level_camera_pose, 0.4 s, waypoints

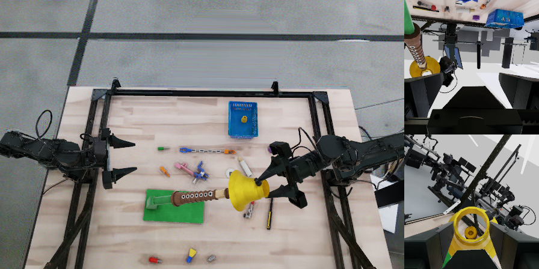R 168 745 188, -89 -1 -45, -37 -56 74, 47. L -220 849 311, 97 20 16, -18 7 98, 79. Camera 1045, 0 91 42, 100 0 0
R542686297411499455463444574047 L445712328597520516482507598079

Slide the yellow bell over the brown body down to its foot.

R511708298411496454464445575004
